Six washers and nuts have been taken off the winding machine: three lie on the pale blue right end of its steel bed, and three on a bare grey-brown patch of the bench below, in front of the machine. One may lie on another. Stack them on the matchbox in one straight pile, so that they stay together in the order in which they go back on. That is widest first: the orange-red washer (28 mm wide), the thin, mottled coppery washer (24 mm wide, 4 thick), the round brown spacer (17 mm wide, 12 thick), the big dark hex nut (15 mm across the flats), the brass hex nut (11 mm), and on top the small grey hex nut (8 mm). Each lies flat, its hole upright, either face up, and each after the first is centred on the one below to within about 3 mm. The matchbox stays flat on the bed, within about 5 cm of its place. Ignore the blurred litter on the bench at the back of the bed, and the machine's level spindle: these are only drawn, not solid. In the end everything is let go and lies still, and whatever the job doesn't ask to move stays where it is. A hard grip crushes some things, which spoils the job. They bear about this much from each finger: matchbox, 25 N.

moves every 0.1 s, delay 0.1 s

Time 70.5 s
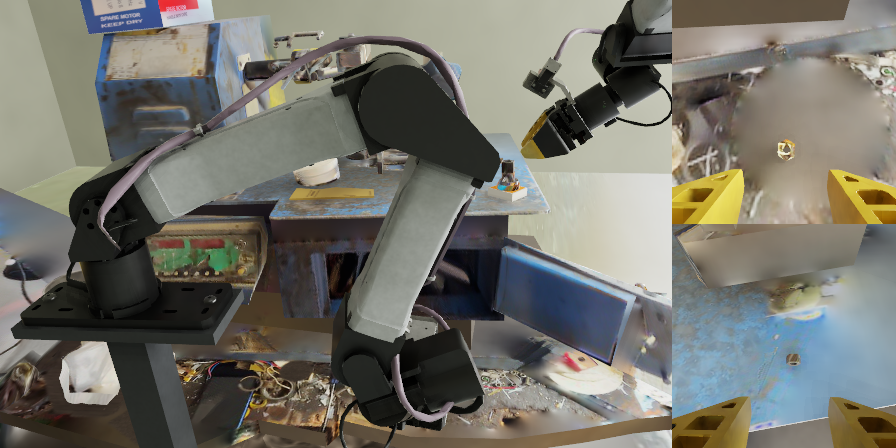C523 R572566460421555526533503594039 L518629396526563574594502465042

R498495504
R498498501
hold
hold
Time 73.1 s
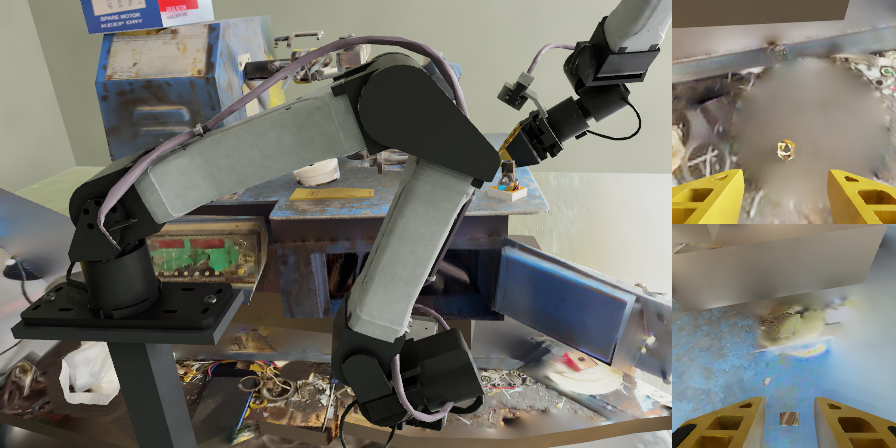C523 R563571464420554527533502594024 L518629396526563574594502465042

hold
R501501500500501500495
R501501500500501500495
R501501499499500500492
R501501499499500500492
R501501500500500500493
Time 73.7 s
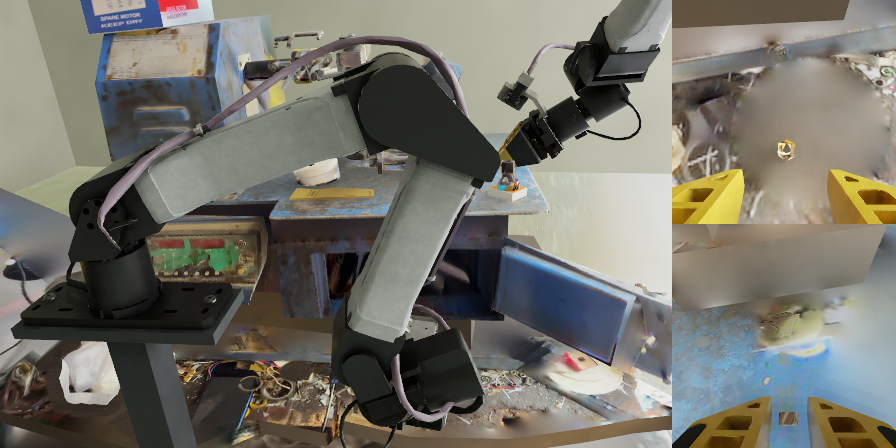C523 R563571464420554527533502594013 L518629396526563574594502465042

R501500501500501500495
R501501500500501500495
R501501499500500500495
R501501499499500500495
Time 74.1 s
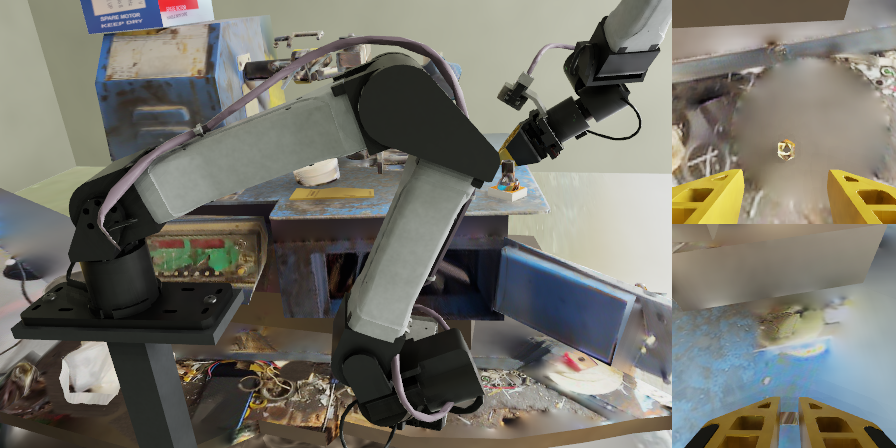C523 R563571464420554527533501594008 L518629396526563574594502465042

R501501499499500500495
R501500500500500500495
R500482502503500500506
R500463504505500500500
R501456503504503497500
R501450505505506494500
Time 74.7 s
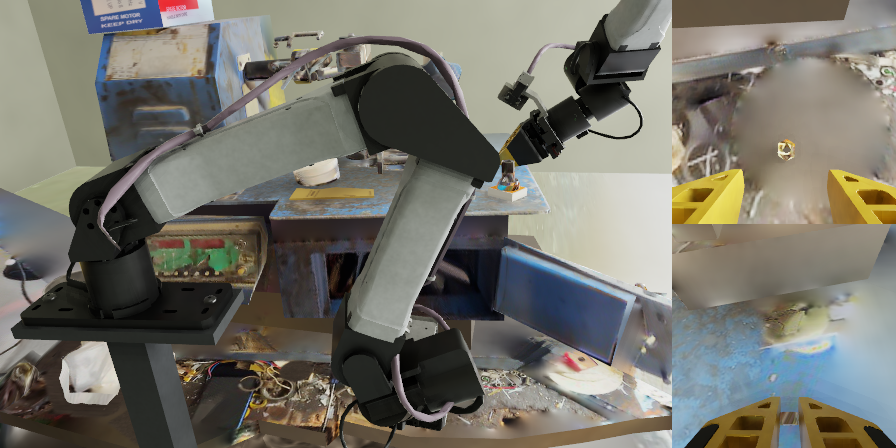C523 R564570463422556526534504594008 L518629396526563574594502465042

R499453506504510490500
R497462505501513488500
R496479502496516486500
R499491500492517486500
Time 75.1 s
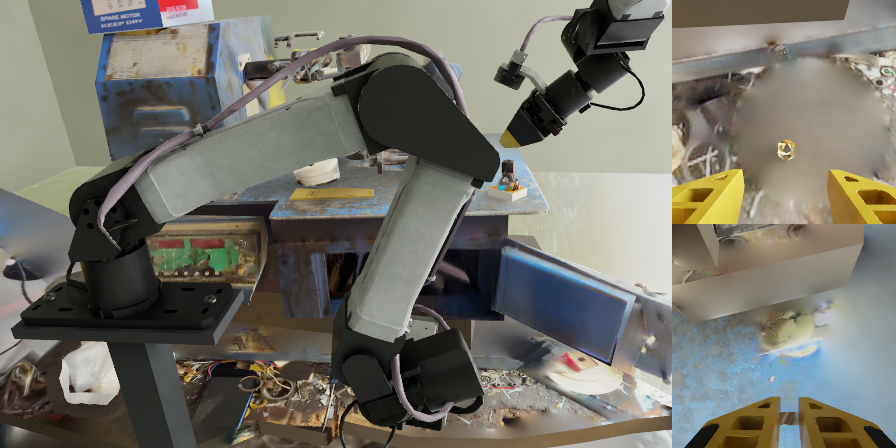C523 R564563463431565533543500590008 L518629396526563574594502465042

R501494501493516488500
R502491503495514490500
R501486505497512492500
R500484506499510493500
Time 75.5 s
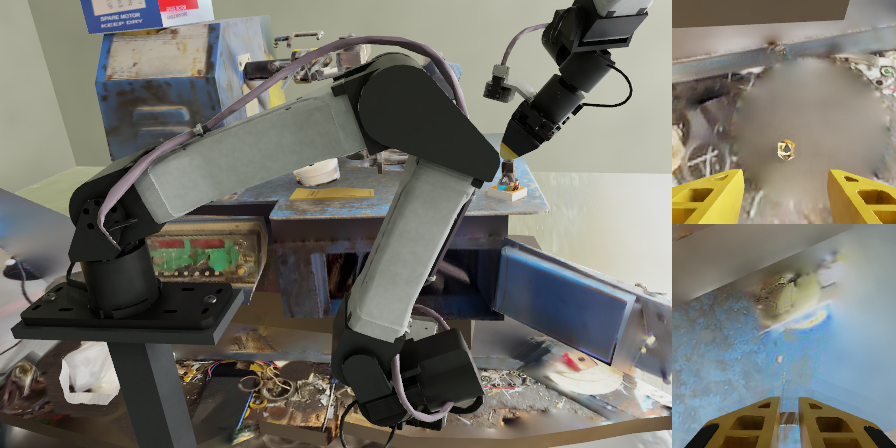C523 R566570459449580530557505582008 L518629396526563574594502465042

R498479508499512491500
R497475509497514489500
R497473510496516488500
R498473513497517488500
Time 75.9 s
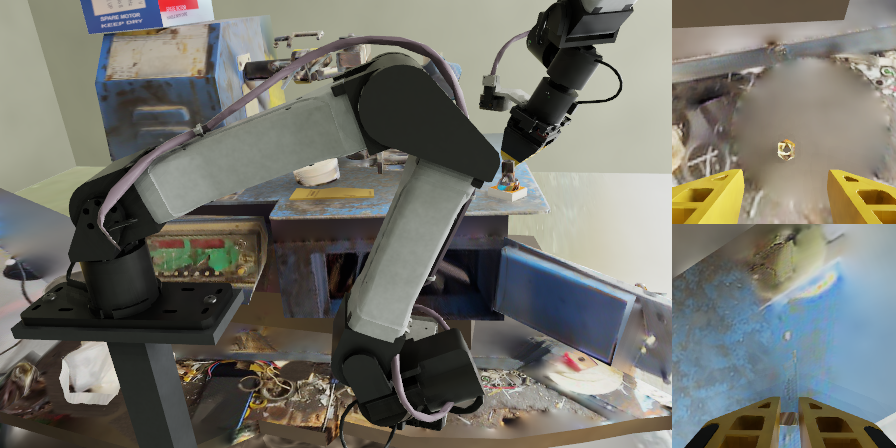C523 R566571456461589525565507576008 L518629396526563574594502465042

R499475516497518488500
R500479516496519488500
R499487515494519489500
R499492512492519490500
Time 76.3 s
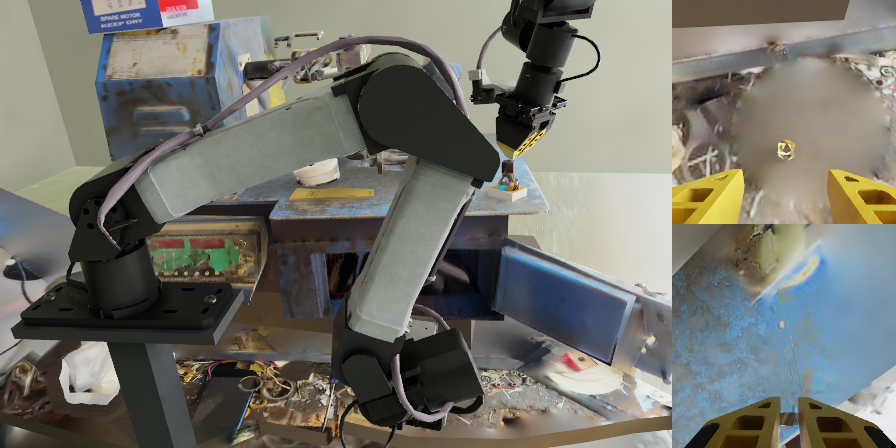C523 R567567455482597517578503562008 L518629396526563574594502465042

R498493512492519491500
R497492512493519492500
R495495513495517493500
R494498513497515495500
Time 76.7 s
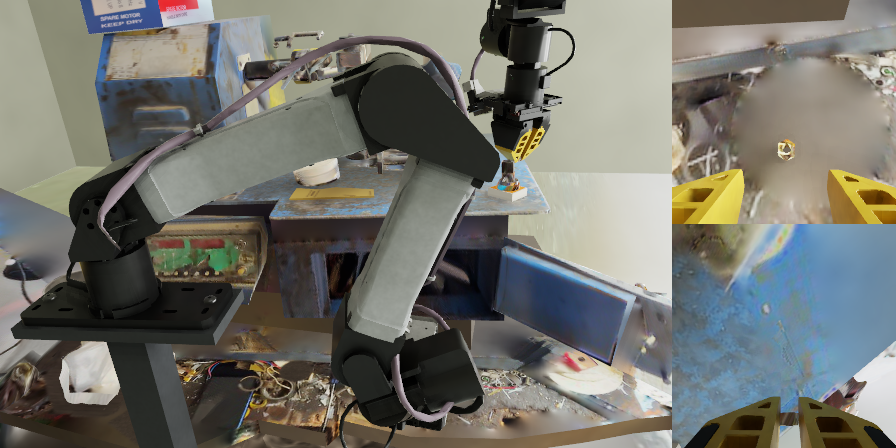C523 R568569453496600502588503547008 L518629396526563574594502465042

R494500513498513497500
R494499512500509498500
R493499512503506500500
R493497511504504501500
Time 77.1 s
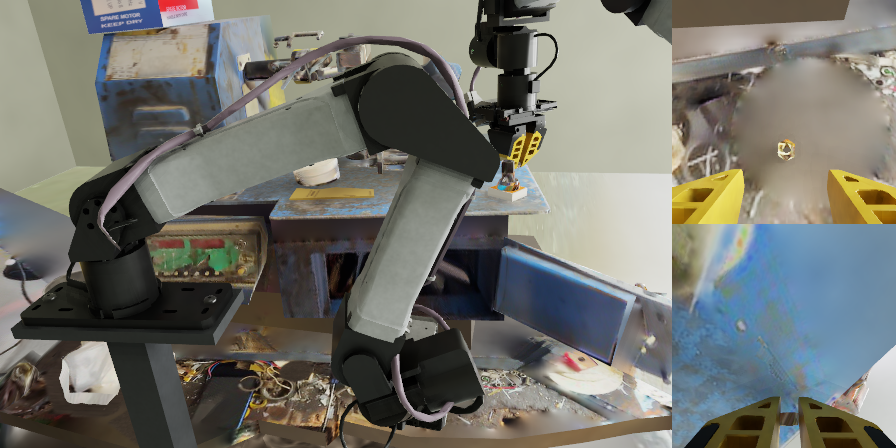C523 R568572454501600496593500538008 L518629396526563574594502465042

R492496510504502501500
R492497509504501502500
R492497509504501502500
R493497508503500502500
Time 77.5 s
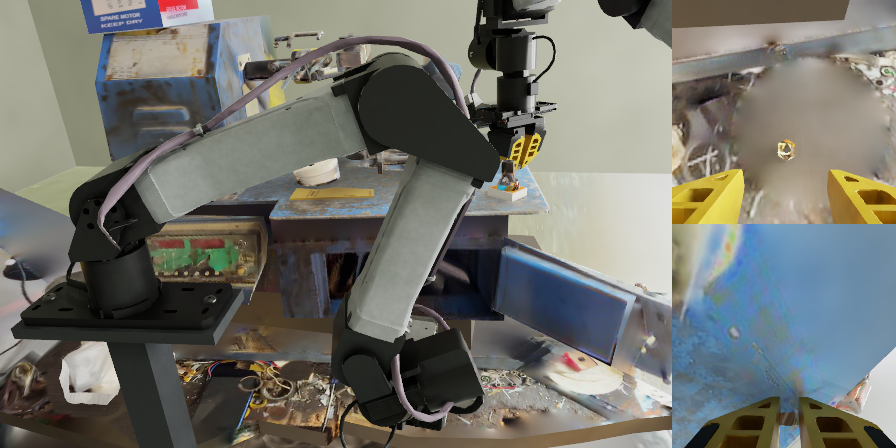C523 R568572454502600496593500536008 L518629396526563574594502465042

R493497508503500502500
R492497509503500502500
R492497509503500502500
R493496509504500502500
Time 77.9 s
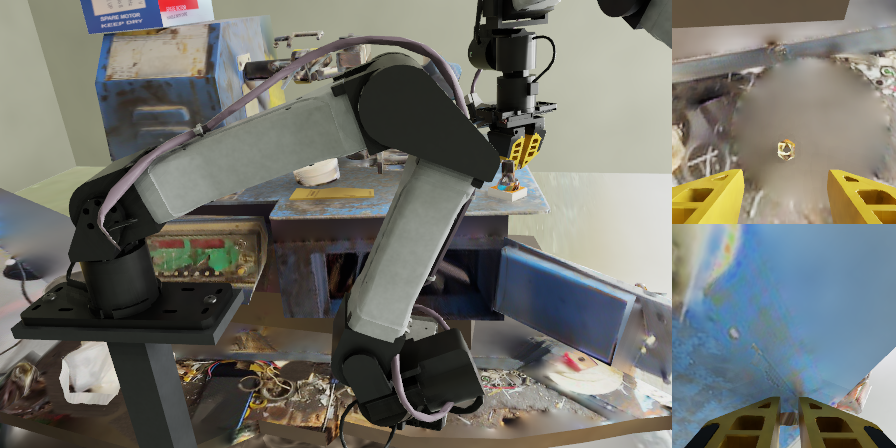C523 R568572454502600496593500536008 L518629396526563574594502465042

R493497506503500502500
R494497505
R496497503
R498497503
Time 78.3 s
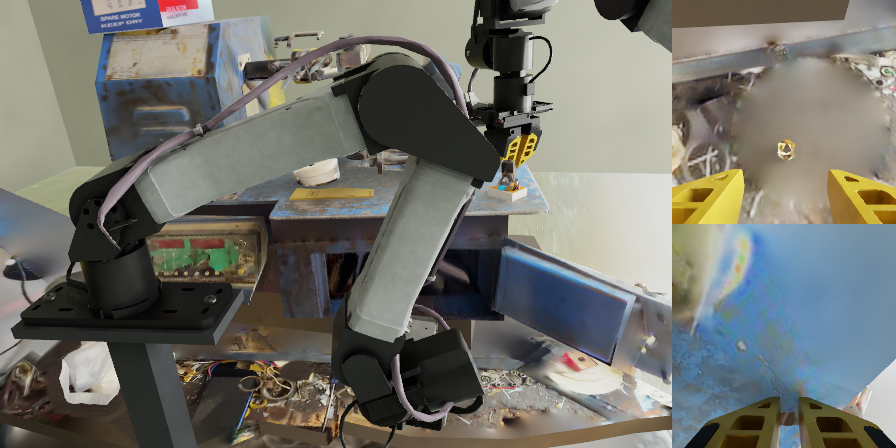C523 R567572455501600498593500536008 L518629396526563574594502465042

R499497503
R500497502
R500498501
hold
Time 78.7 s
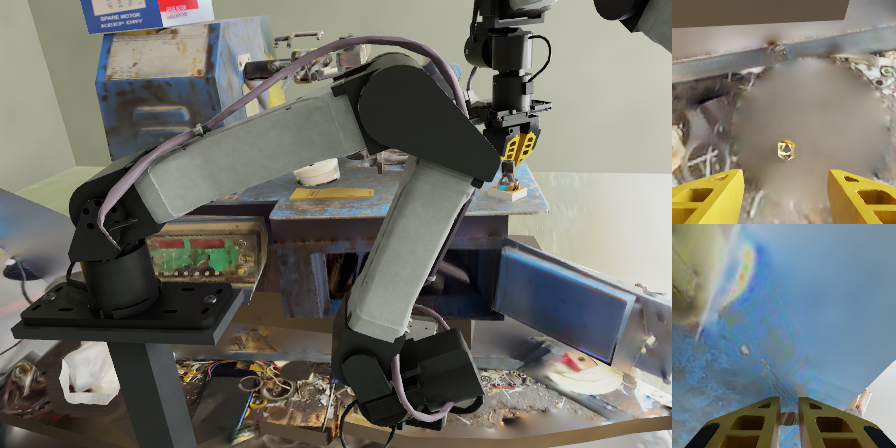C523 R567572456501600499593499536008 L518629396526563574594502465042

hold
hold
hold
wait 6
R500498500
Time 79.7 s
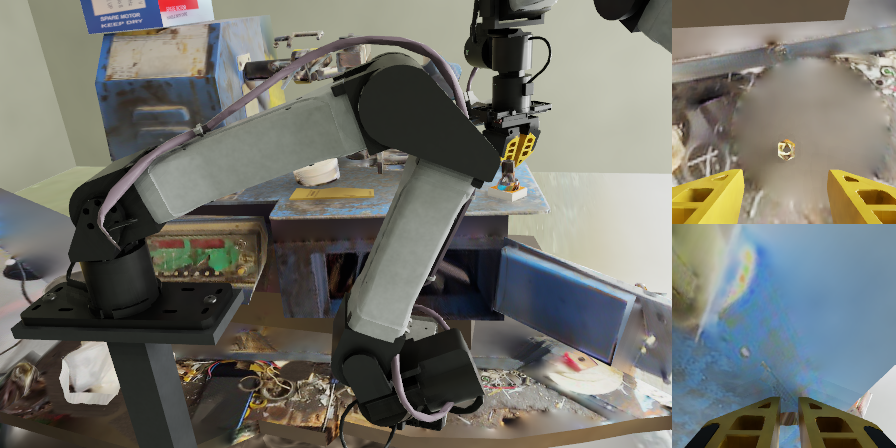C523 R567572456501600499593500536008 L518629396526563574594502465042

R500497500
R500497500500500500530
R500497501500500500530
R500479503503500500516
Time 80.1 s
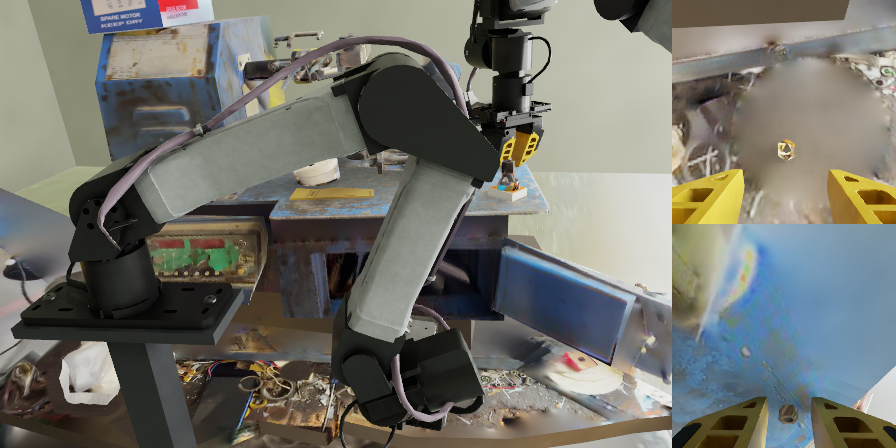C523 R566572456501600499593500536029 L518629396526563574594502465042

R499461506506500501500
R498452507510498502500
R497446509513497503500
R497456503516493505500
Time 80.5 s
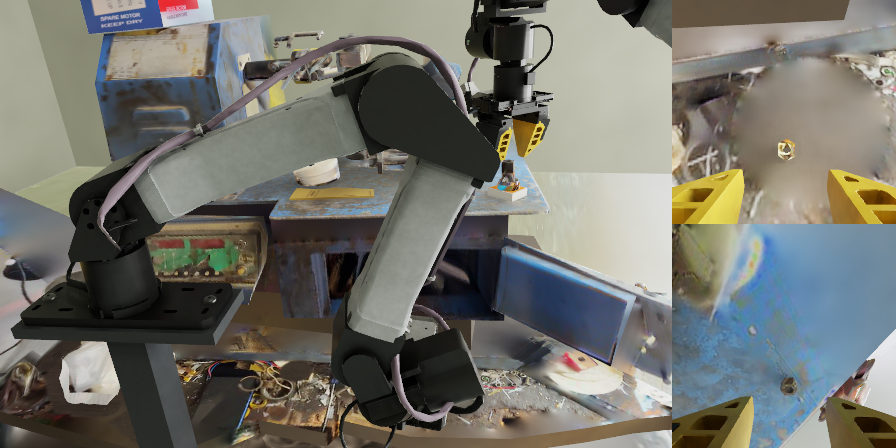C523 R566563456500600503593500536036 L518629396526563574594502465042

R496475498517489506500
R496493489515485507500
R496502487513484507500
R496504486512483507500
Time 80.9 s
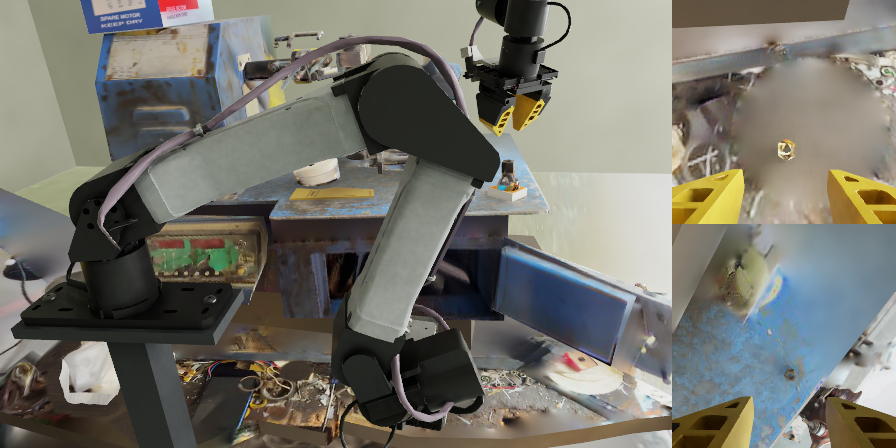C523 R565558457491597522590498543036 L518629396526563574594502465042

R495502487513483508500
R496500489514483509500
R497499490513483510500
R497500490513483511500
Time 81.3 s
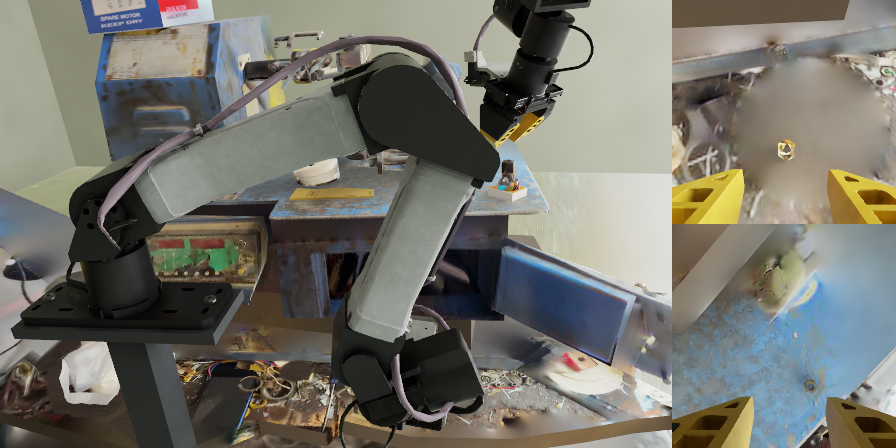C523 R562561453476590537582499558036 L518629396526563574594502465042

R496502490513483512500
R496503490512482513500
R496502491512482513500
R498501494509485511500
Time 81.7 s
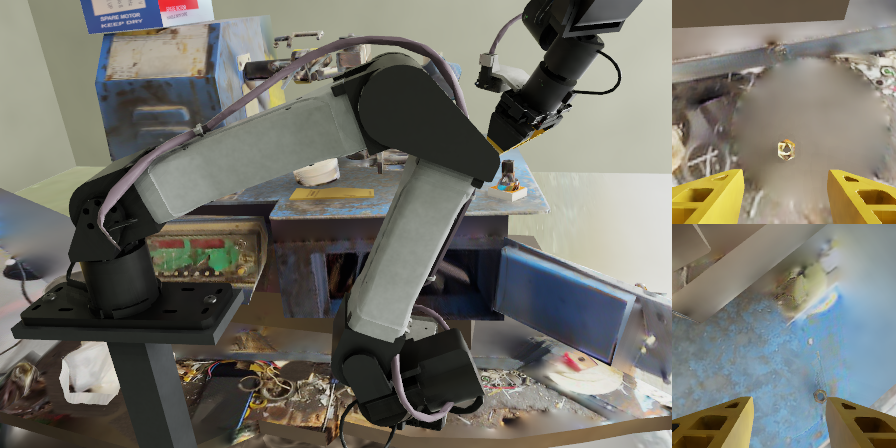C523 R562563452461581544574499567036 L518629396526563574594502465042

R499500496506488508500
R500498500505491506500
R502501502505492505500
R504506501503493505500
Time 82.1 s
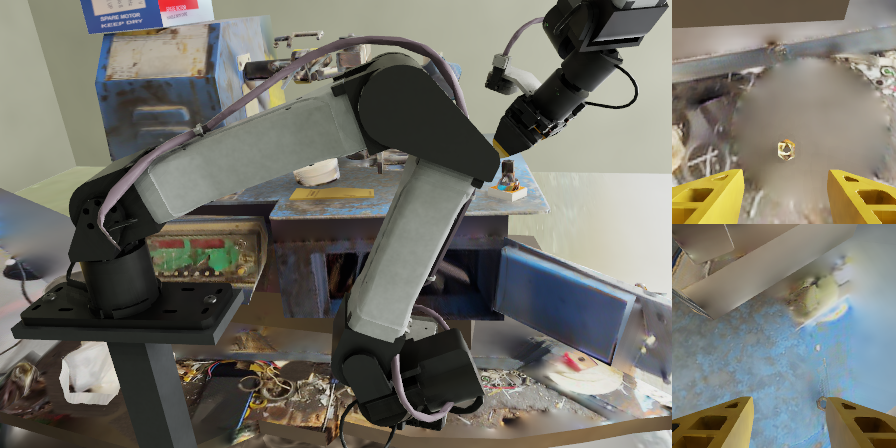C523 R562563452450574545567501574036 L518629396526563574594502465042

R504508499502494504500
R502511498500496502500
R501513496498497501500
R500513496498497500500
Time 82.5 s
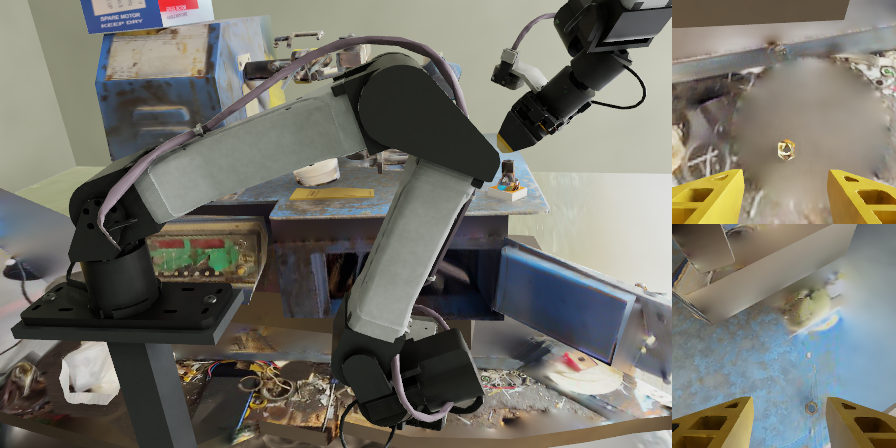C523 R563562453445570546564500576036 L518629396526563574594502465042

R501513497498498500500
R501513497
R502511498
R502506498
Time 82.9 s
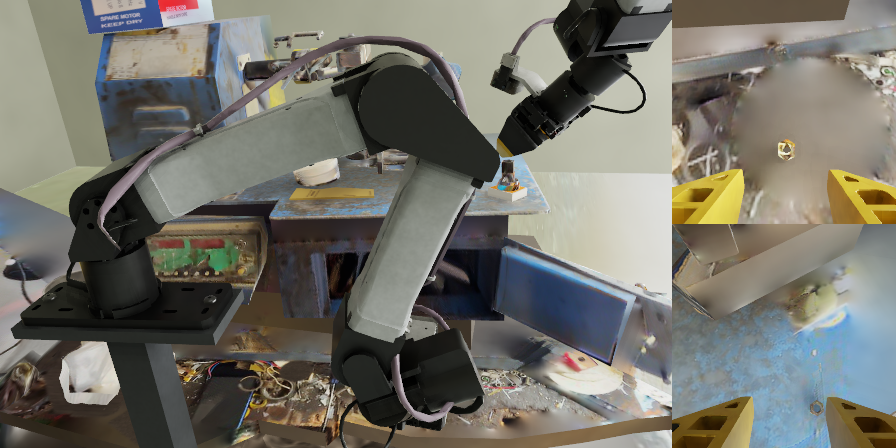C523 R563564452444570544563501577036 L518629396526563574594502465042

R501502500
hold
hold
hold
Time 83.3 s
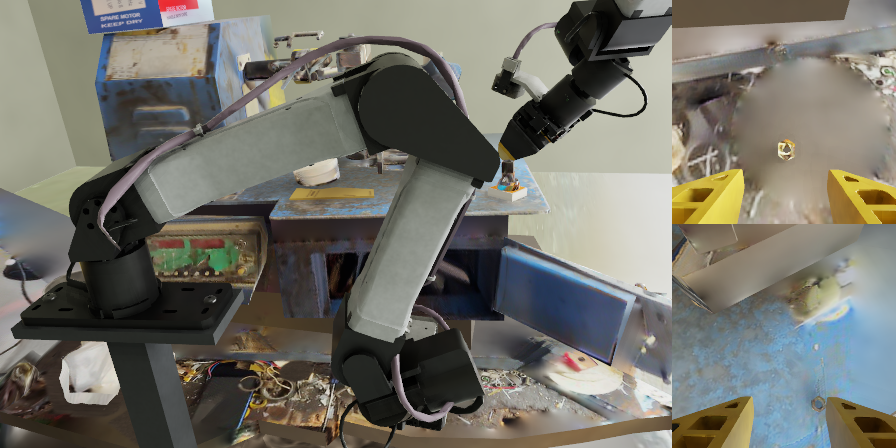C523 R563565452444570544563501578036 L518629396526563574594502465042

R502504504 L502504506500501500500
R504508508 L504507511500502500500
R505510510500501500500 L504511514
R505506514 L503514514499503503500
R502500516503501500500 L504514510498504503500
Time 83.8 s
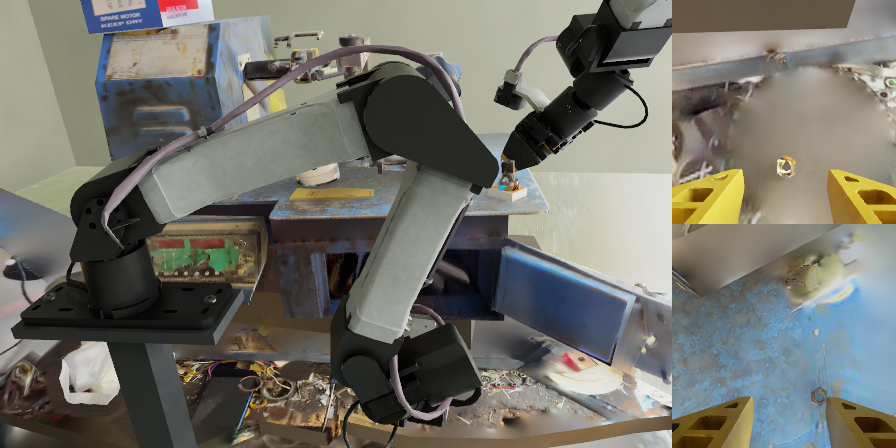C523 R565570452445572542563503577036 L519630400527561574594501466042

R501497517504501500500 L505513507498504502500
R501499513 L504511504498503502500
R501500511 L504510502499503502500
R501500509 L503507501
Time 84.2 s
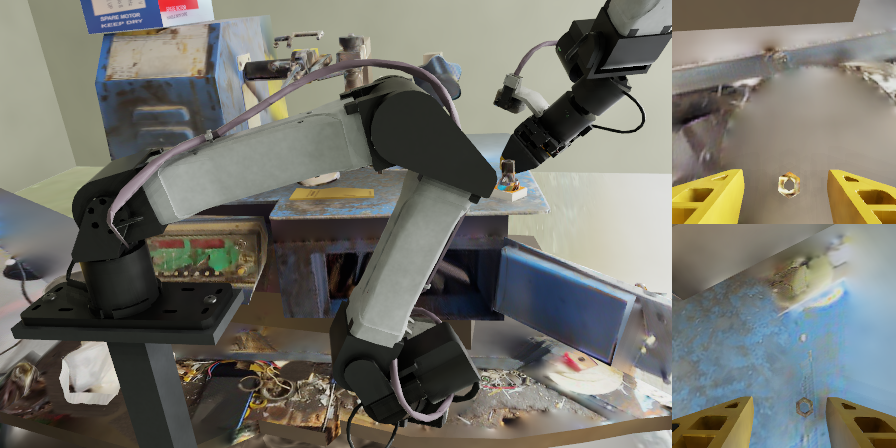C523 R565571454444570544563502577036 L519633402527562574593502464042

R502500507 L502505501
R502500506 L502504501
R502500506 L503503501
R502500505500501499495 L502503500498501499495
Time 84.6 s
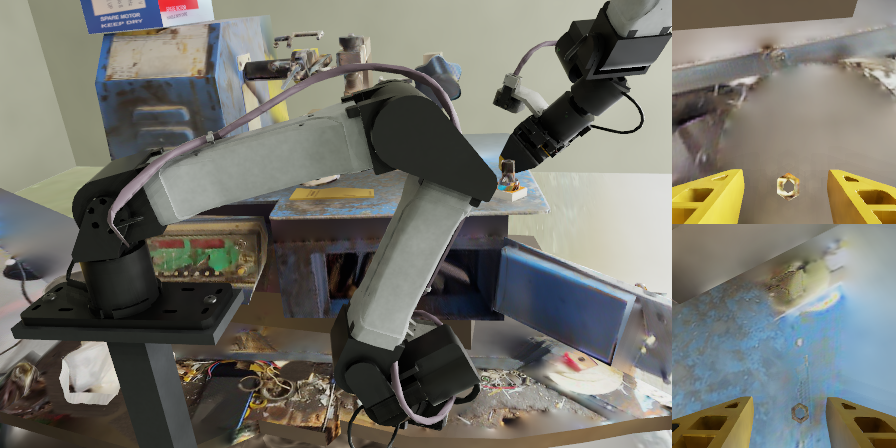C523 R565571455444570544563502577036 L519634402527562574593504463042

R502500504500501499495 L502503500498501499495
R502500502500501499492 L501503500498501500492
R501500501500501499492 L501502500499501500492
R501500500499501500493 L501501500499500500492
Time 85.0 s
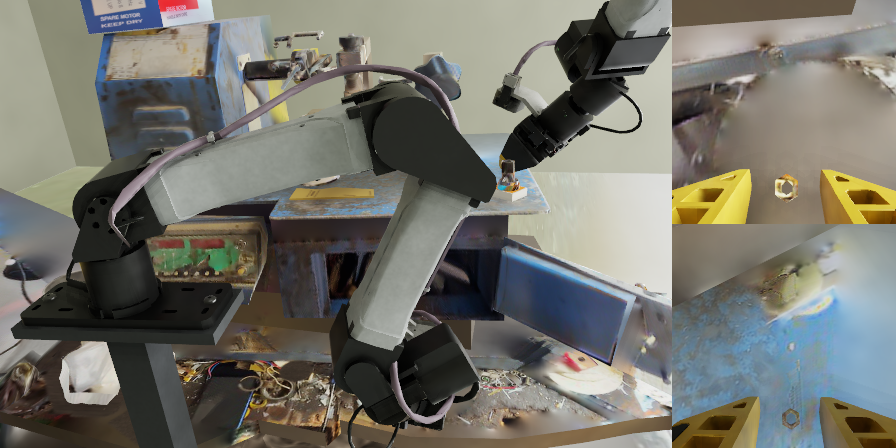C523 R565571457444570545564501577028 L520635402528563573593503463032

L501500500500500500495
hold
hold
hold
